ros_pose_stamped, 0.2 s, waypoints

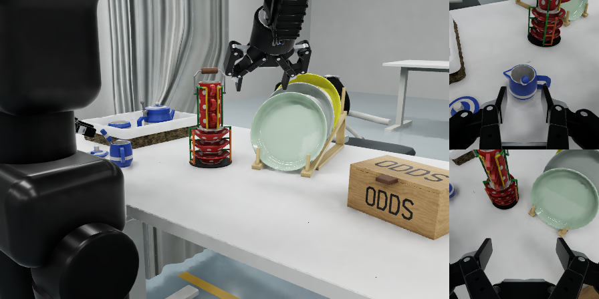R 355 -156 204, 41 50 -76, 77 -63 0, 86. L 213 221 92, 82 -40 -41, -44 -90 0, 44. Camera -315 -654 304, 73 64 -26, 66 -75 0
right_pose: {position: {x: 0.3552, y: -0.1559, z: 0.2042}, orientation: {x: -0.849, y: -0.401, z: -0.311, w: 0.147}}
right_gripper: {position: 0.0861}
left_pose: {position: {x: 0.2134, y: 0.2211, z: 0.0923}, orientation: {x: 0.819, y: -0.191, z: 0.527, w: 0.124}}
left_gripper: {position: 0.0436}

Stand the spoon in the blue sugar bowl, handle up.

right_pose: {position: {x: 0.3554, y: -0.1559, z: 0.2039}, orientation: {x: -0.849, y: -0.402, z: -0.309, w: 0.150}}
right_gripper: {position: 0.0874}
left_pose: {position: {x: 0.2377, y: 0.2088, z: 0.0797}, orientation: {x: 0.816, y: -0.192, z: 0.530, w: 0.125}}
left_gripper: {position: 0.0378}
